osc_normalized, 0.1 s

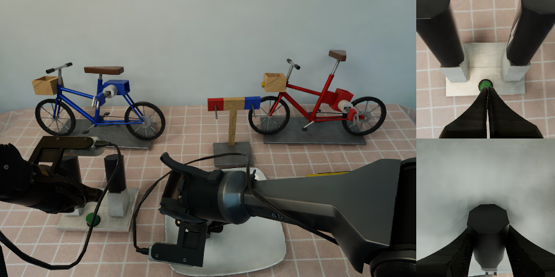R 280 36 28, 32 -6 -95, 17 99 -1, 36. L 282 268 104, 38 -3 -93, -7 -100 0, 0. Camera 15 16 541, 70 1 -72, 0 -100 -2

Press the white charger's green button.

[0.000, 0.000, 0.000, 0.000, 0.000, 0.000, 1.00, 0.003, 0.000, -0.012, 0.000, 0.000, 0.000, 1.00]
